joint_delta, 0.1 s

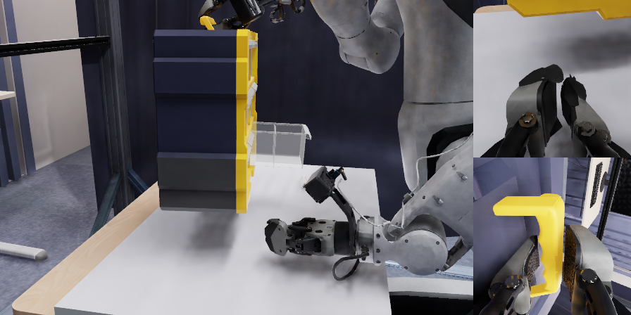R joints -54 -107 32 -98 -127 -43 86, 445 128 414, 87 12 -48, 48 2 88, 20. L joints 109 -76 -76 -63 75 2 52, 283 283 59, 99 -8 -8, -8 -100 -1, 0. Camera 162 1036 429, 23 -93 -29, -97 -24 0

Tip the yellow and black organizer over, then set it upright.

R485492500503474485489480 L530490508470508519500500
